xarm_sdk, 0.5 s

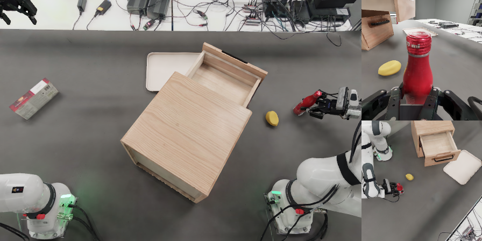R 433 -160 69, 39 80 -47, 90 -44 0, 47. Camera -44 515 1044, 39 -4 -92, -4 -100 2
arm.set_servo_cartesian([433.1, -160.1, 69.3, -179.7, -62.1, 63.8])
arm.set_gripper_position(470)

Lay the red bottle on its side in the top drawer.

arm.set_servo_cartesian([433.2, -160.3, 134.7, -180.2, -61.6, 64.3])
arm.set_gripper_position(75)
